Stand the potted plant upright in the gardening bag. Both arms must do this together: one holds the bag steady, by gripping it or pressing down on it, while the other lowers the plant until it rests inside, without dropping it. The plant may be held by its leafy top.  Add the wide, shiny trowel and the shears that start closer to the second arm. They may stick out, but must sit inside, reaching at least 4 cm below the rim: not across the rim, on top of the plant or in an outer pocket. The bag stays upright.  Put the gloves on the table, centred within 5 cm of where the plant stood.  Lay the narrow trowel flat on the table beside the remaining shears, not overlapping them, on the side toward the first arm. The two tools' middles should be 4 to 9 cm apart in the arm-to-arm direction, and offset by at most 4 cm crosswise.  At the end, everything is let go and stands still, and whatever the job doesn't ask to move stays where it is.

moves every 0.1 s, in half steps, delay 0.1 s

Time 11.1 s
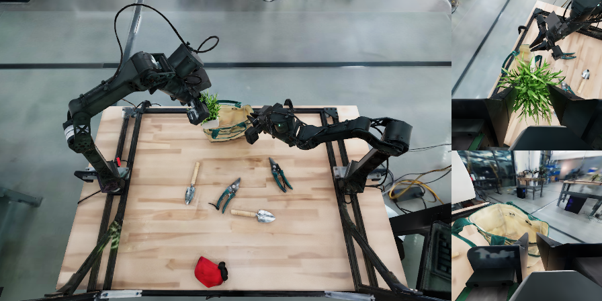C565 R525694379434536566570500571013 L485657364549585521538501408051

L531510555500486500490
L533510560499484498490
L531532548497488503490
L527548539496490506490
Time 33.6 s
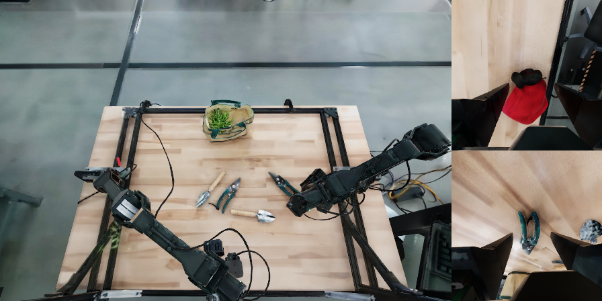C565 R569722307478594525431503428063 L496721236514598489510488401079

R501536502 L499522498
R501524502 L500518500
R500516500 L500516500
R500516500 L500514500
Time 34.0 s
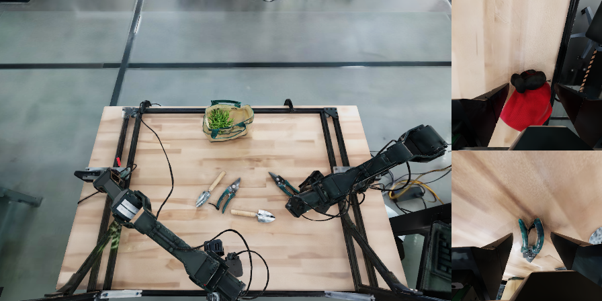C565 R569728307478594525431503428063 L496725237514598489510488401079

R501510502499500498460 L500510500501500502460
R500504500500500500460 L500504500501500502460
R500500500500500500460 L500498500500500500460
R500500500500500500460 L500498500498500501460
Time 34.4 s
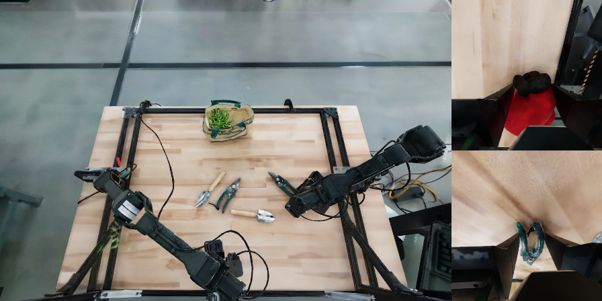C565 R569730307478594525431503428041 L496726237514599490510488401059

R500500500500500500460 L500500500498500501460
R501500502500500500460 L501498497499500498460
L499500498500500500460
hold
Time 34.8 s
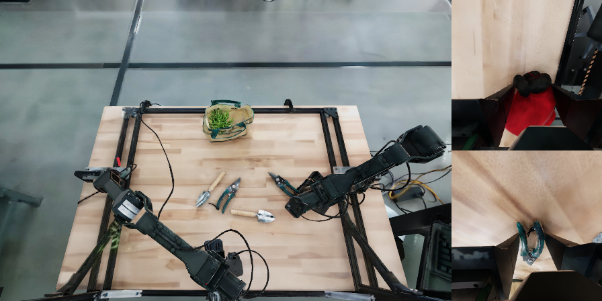C565 R569730307478594525431503428041 L496726237514598489511488401058

hold
R500488500 L500490500
R499474498 L500480500
R499440498 L500456500
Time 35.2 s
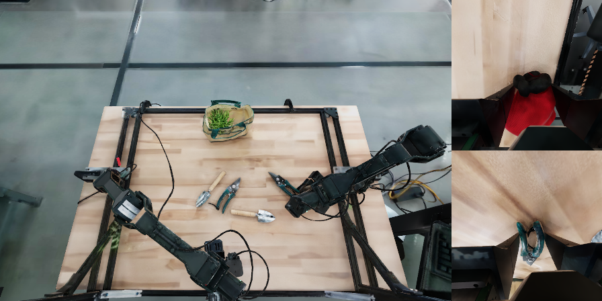C565 R569728307478594525431503428041 L496725237514598489511488401057

R497414499 L500432500
R498420501 L500438500
R503440501 L499452498
R500470500 L502476499
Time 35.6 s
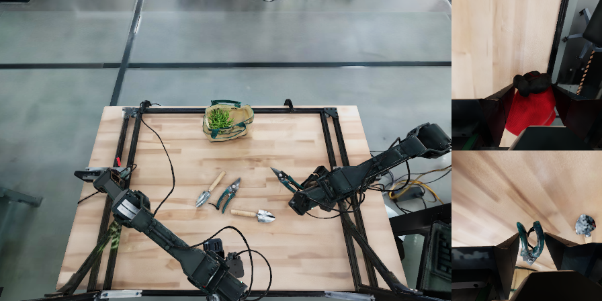C565 R569714307478594525431503428041 L496714237514598489511488401057

R498490501 L500492500
hold
hold
hold
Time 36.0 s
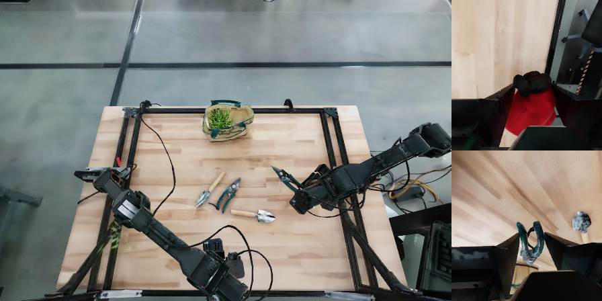C565 R569712307478594525431503428041 L496712236514598489511488401057

hold
R493492505494506502490 L483502513
R488484513489512504490 L465504521
R482476521485516506490 L449506534
R479472525483518506490 L442504539
R479472525481518507490 L438506540
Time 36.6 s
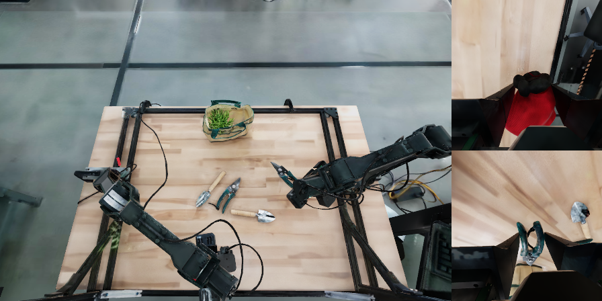C565 R566709310477595520425496434041 L489713241514598489511488401057

R479472525481518507490 L438504540
R479472525481518507490 L439504542
R479472525481520505490 L439504542
R479472523481520505490 L439506542
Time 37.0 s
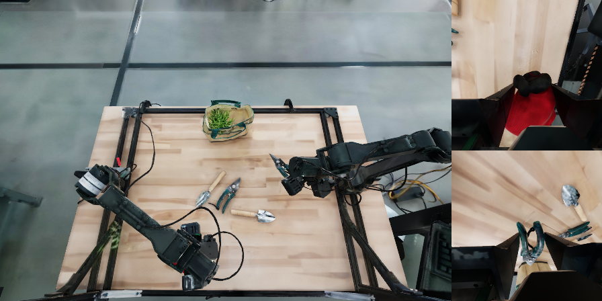C565 R562703315475596510417484446041 L476713249514598489511488401057

R477472524481520507490 L439504542
R477472525481518507490 L439506542
R479472525481518507490 L440504539
R479470525481520507490 L438504540
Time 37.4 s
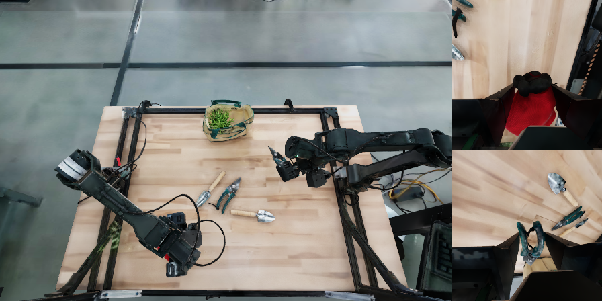C565 R557698320472596501412475460041 L464713258514598489510487401057

R477472524483520506490 L438504540
R477472525483520506490 L439504542
R477470525481518507490 L441504541
R479470525481518507490 L441504541
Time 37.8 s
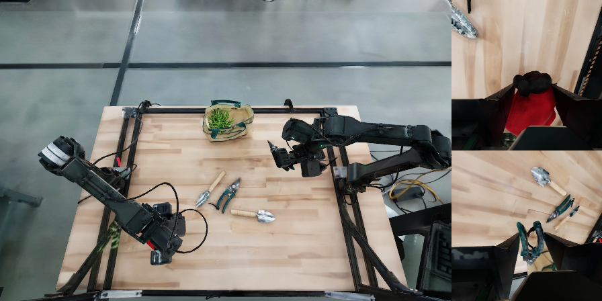C565 R553692325467594494409467476041 L451714266514598489510487401057

R474466529477522508490 L445518535
R470462534474528510490 L450532531
R467458538472530510490 L471542519
R467456538472528510490 L490542508
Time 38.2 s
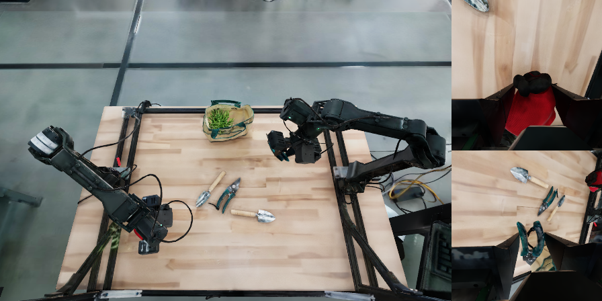C565 R547685331460591485409459498041 L441718272514598489510487401057

R466456536471528509490 L500532500
R467456538472528510490 L500522500
R467458538472528510490 L500516500
R467458538472528510490 L502516499
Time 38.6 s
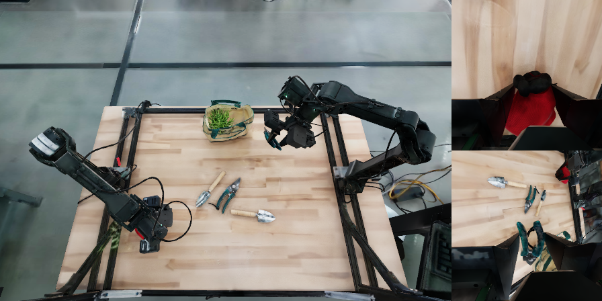C565 R540677339451584477413456524041 L440724273514598488510487401057

R467456538473530508490 L500510500500500500524
R467456538471530509490 L501504502500500500524
R467456538472528510490 L501500502500500500521
R469458537472528510490 L500500500500500500505
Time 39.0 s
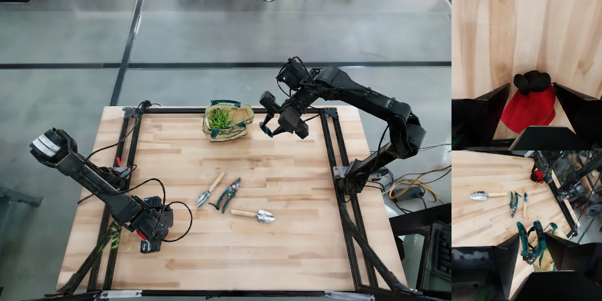C565 R533668347441576473424458549041 L440726273514598488511487401077

R467456538474528510490 L499478498
R468456540472528510490 L500456500
R472464534476524509490 L502434499
R476472528479522508490 L499428503
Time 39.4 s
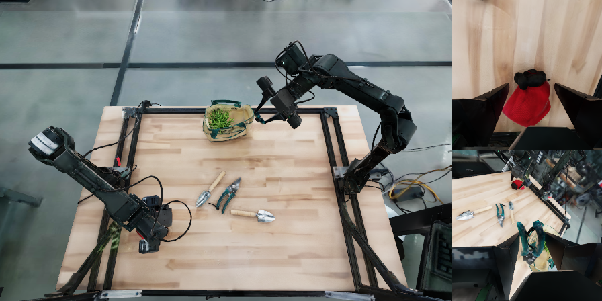C565 R527660355431567472438465570041 L440720273514598489510487401079

R477476525481520507490 L502424499
R485482516489512504490 L500454500
R479482525485516506490 L502460499
R469480537477522508490 L500456500
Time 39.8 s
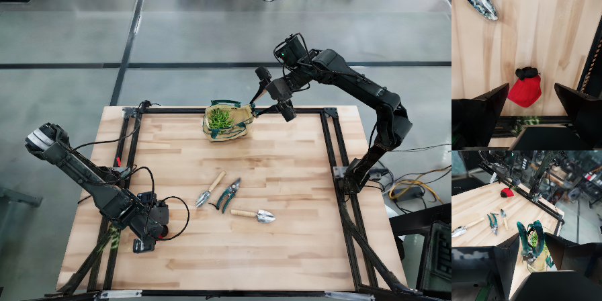C565 R523657360425561474449471581041 L441708273514598488511487401079

R460482549472528510490 L502466499
R460486549472528510490 L500488500
R459488549472528510490
R459488549472528510490
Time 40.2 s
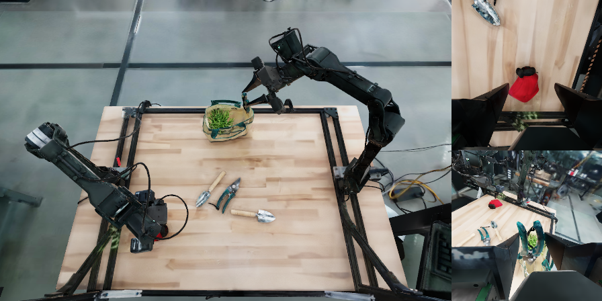C565 R515654370417552479466484593041 L441703273514598489511487401079

R462494546474528510490
R463500544476526509490
R474524533483518506490
R482544521486512503490
